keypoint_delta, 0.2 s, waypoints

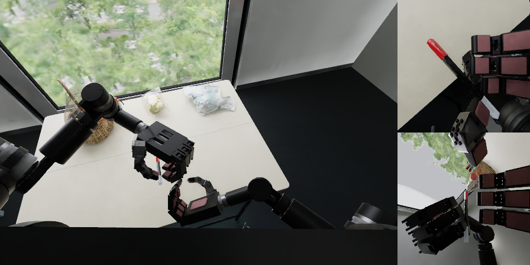R -77 741 293, -51 53 67, -86 -37 -36, 33, tips -23 93 159, -34 124 153, -39 144 129, -37 165 104. L -128 617 256, -1 16 -99, -82 -57 -9, 8, tips -18 -101 154, -22 -118 136, -40 -123 103, -39 -141 77. Base. Camera 863, -1 81 59, 100 1 0

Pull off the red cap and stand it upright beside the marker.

R482493497497499498504503501t501500500i500500500m500499500r500499500 L544505497499482499490479496t500500500m500500500r500500500 B500500499
